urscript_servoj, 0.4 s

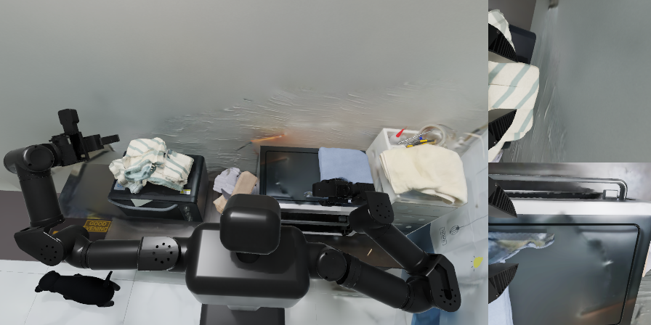R joints 63 -69 -81 -159 -15 46 74, 300 -294 444, 35 23 -91, 93 -1 36, 51. L joints -106 93 -63 -81 120 85 20, 433 556 569, 70 -13 -70, 9 -96 27, 54. Camera -170 19 1421, 52 1 -85, 4 -100 2
servoj([1.0915, -1.2001, -1.4183, -2.7761, -0.2572, 0.7993, 1.2845]) # right
rq_move(116) # right
servoj([-1.8414, 1.6246, -1.0936, -1.4143, 2.0870, 1.4870, 0.3543]) # left
rq_move(110) # left

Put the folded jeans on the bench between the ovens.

servoj([1.1168, -1.0498, -1.4844, -2.6146, -0.1871, 0.5065, 1.4183]) # right
rq_move(118) # right
rq_move(108) # left
